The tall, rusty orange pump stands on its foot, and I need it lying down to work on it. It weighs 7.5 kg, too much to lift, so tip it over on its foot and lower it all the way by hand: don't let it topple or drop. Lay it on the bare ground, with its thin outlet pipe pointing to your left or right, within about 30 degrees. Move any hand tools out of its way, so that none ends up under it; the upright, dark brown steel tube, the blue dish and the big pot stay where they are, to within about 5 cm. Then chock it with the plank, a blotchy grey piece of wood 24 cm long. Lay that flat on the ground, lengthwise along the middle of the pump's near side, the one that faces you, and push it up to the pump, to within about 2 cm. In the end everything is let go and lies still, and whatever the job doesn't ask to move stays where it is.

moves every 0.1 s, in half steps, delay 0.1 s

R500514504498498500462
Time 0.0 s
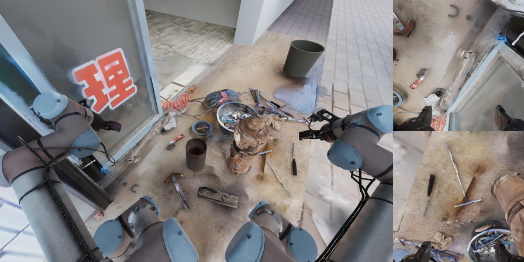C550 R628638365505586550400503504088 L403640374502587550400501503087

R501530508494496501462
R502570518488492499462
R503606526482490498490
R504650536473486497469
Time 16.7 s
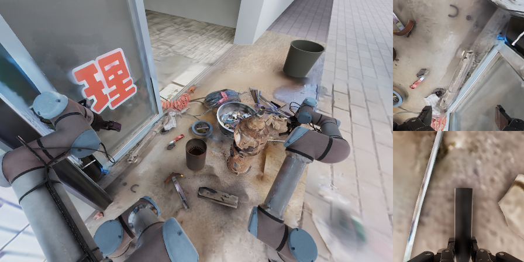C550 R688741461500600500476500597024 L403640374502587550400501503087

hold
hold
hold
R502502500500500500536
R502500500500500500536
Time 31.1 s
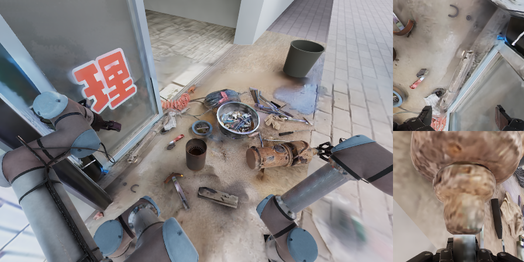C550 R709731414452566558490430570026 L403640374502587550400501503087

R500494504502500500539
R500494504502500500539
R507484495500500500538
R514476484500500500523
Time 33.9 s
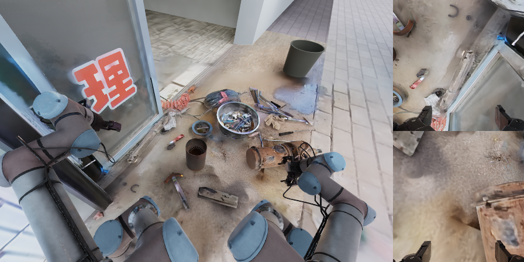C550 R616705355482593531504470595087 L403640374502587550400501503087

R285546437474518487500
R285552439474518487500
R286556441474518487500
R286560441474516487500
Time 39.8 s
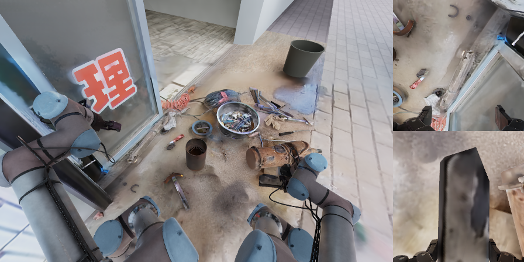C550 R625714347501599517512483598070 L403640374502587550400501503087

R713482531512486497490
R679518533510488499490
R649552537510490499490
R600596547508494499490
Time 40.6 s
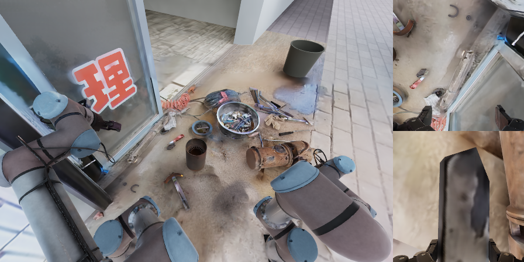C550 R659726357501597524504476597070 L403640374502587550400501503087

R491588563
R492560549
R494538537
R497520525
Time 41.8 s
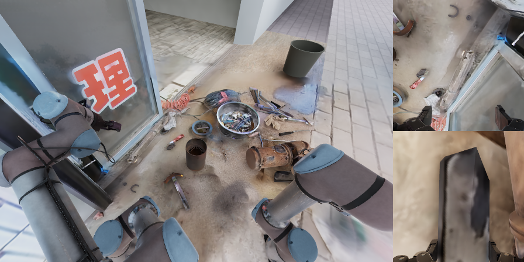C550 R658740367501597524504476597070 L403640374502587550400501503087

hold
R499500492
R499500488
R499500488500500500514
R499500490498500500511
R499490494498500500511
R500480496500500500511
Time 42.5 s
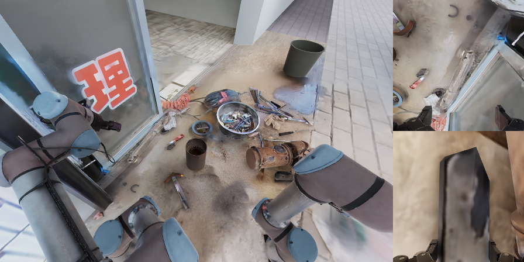C550 R658740366501597524503476597070 L403640374502587550400501503087

R499456490500500500511
R500436484
R500440462498500500460
R499448442496500500460
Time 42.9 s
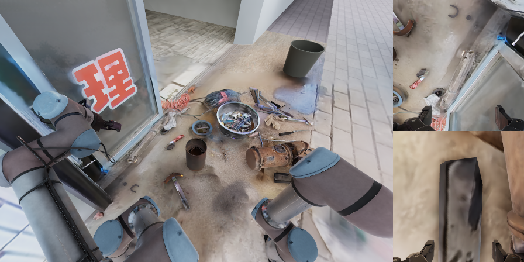C550 R658735365501597524503476597080 L403640374502587550400501503087

R499476426496500500460
R498500416
R497534422496500500460
R498558432496500500460
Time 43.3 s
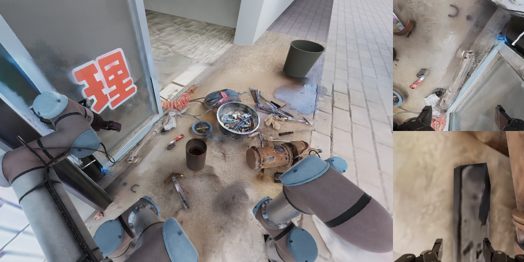C550 R658731357501597523503477597051 L403640374502587550400501503087

R498566452496500500460
R498568470496500500460
R499554490498500500462
R498540504498500500472
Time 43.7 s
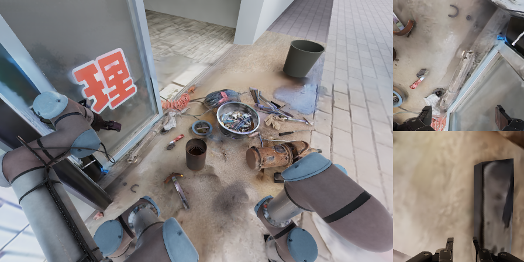C550 R658738351501598521503479598020 L403640374502587550400501503087

R498522518498498500487
R496510531500496500500
R494502537500492500500
R493496543500492500500
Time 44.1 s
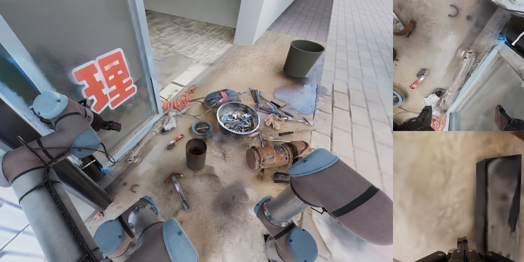C550 R658741352501598521503479598000 L403640374502587550400501503087

R493494545500490500500
R493494545500490500500
R491494545500490500500
R491494545500490500500
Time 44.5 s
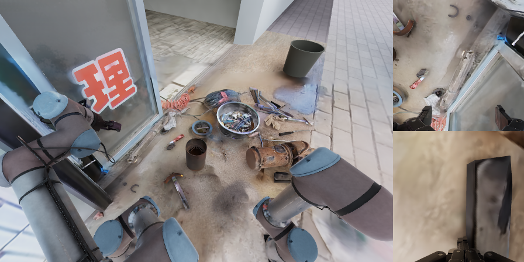C550 R658741358500598521499479598000 L403640374502587550400501503087

R491494545500490500500
R491494545500490500500
R491494545500490500500
R489494546500490500500
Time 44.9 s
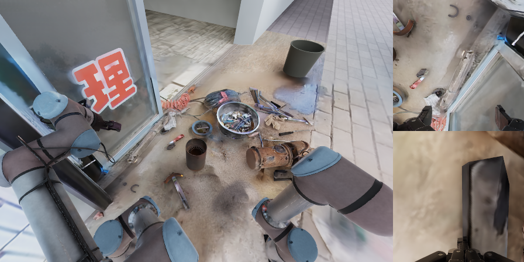C550 R657740363500598521495479598000 L403640374502587550400501503087

R500500500500500500500
hold
R501502490
R501504490
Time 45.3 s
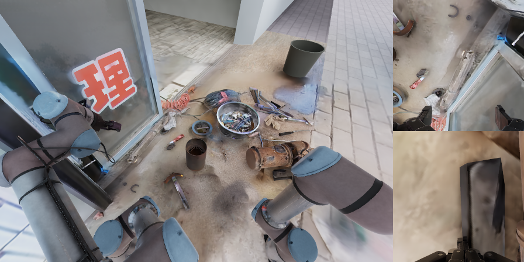C550 R657739364499598521494479598000 L403640374502587550400501503087

R499502494
R500502496
hold
hold
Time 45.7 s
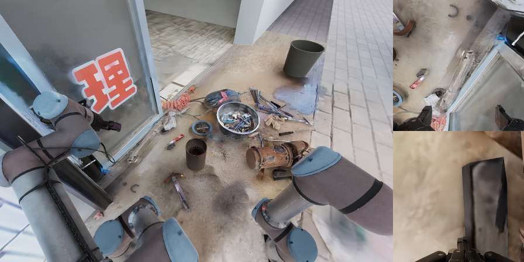C550 R657739363500598521495479598000 L403640374502587550400501503087

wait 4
R500508498500494500500
R501516494500490502500
R501518494500490502500
R500520496498492502500
R500514500
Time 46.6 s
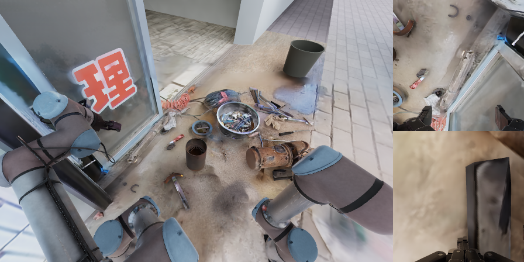C550 R657741363499598521492479597000 L403640374502587550400501503087

R498510504
R497502512
R496494519
R495488523
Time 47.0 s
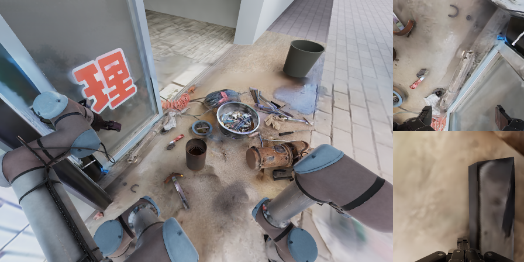C550 R657742363498598521490479597000 L403640374502587550400501503087

R495486525
R493484527
R493484529
R495484523
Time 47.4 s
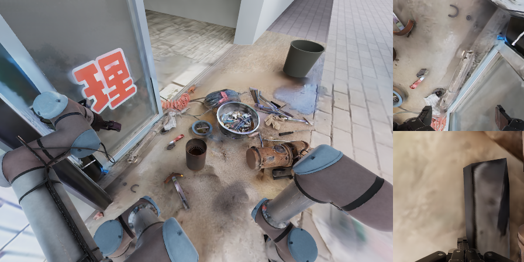C550 R656740366498598520490479597000 L403640374502587550400501503087

R496484515
R504476500
R513468488
R530446466
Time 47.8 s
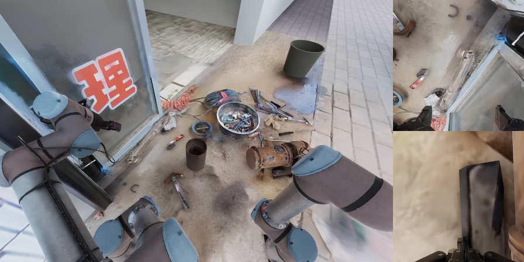C550 R656738367498598520490480597000 L403640374502587550400501503087

R546426448
R562402426500500500540
R574384411500500500540
R578380406500500500540
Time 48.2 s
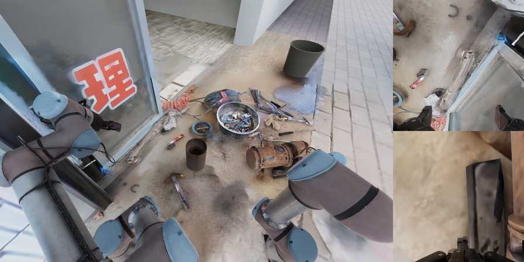C550 R661730362498598520490480597000 L403640374502587550400501503087

R578380406500500500540
R563400420500500500540
R551418436500500500540
R533446456500500500540
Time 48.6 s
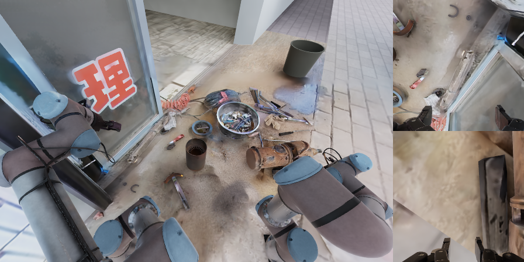C550 R670717351498598520490480597039 L403640374502587550400501503087

R519466474500500500540
R511482487500500500540
R505490493500500500534
R504494498500500500519
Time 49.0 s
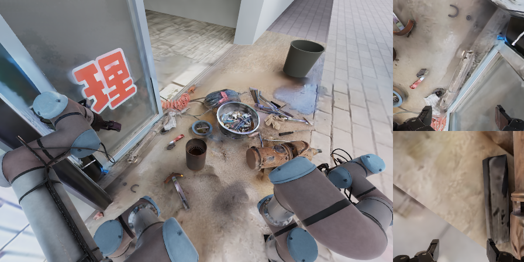C550 R673712347498598520490480597073 L403640374502587550400501503087

R502496500500500500509
R502498500500500500507
hold
hold
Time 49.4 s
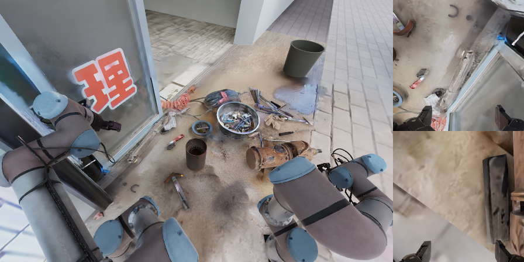C550 R673711347498598520490480597087 L403640374502587550400501503087

hold
hold
hold
hold
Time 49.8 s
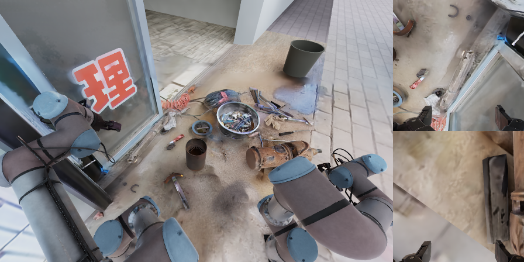C550 R673711347498598520490480597087 L403640374502587550400501503087

hold
hold
hold
hold
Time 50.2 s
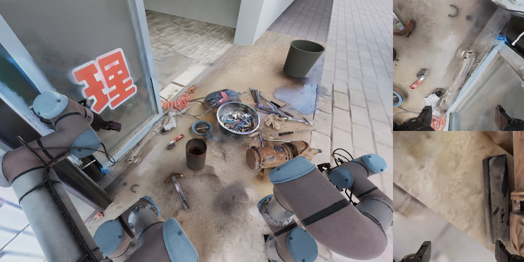C550 R673711347498598520490480597087 L403640374502587550400501503087

hold
hold
hold
hold
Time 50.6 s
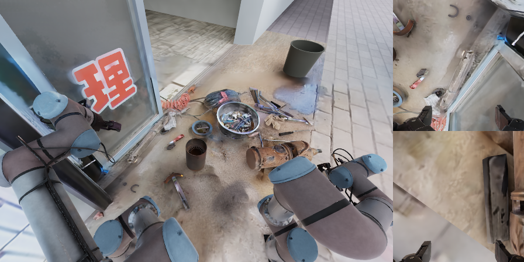C550 R673711347498598520490480597087 L403640374502587550400501503087

done
